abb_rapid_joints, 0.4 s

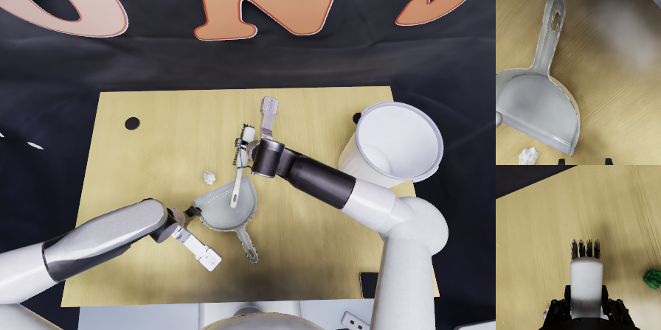R joints 78 23 -84 -83 140 7 -65, 563 -3 162, 53 18 -83, -17 -93 -31, 36. L joints -94 60 107 -124 3 23 -67, 327 171 130, 13 -11 -98, -72 67 -17, 53. Camera 187 4 982, 35 -1 -94, -3 -100 0
T_ROB_R: MoveAbsJ [77.8,23.0,-84.4,-82.9,139.6,7.4,-64.5], vmax, fine, tool0;
T_ROB_R: g_MoveTo 36.2;
T_ROB_L: MoveAbsJ [-93.8,60.0,107.0,-124.5,3.5,22.6,-67.1], vmax, fine, tool0;
T_ROB_L: g_MoveTo 52.6;

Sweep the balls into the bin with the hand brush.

T_ROB_R: MoveAbsJ [74.1,17.6,-79.2,-78.4,140.5,3.2,-67.2], vmax, fine, tool0;
T_ROB_R: g_MoveTo 0.0;
T_ROB_L: g_MoveTo 52.4;
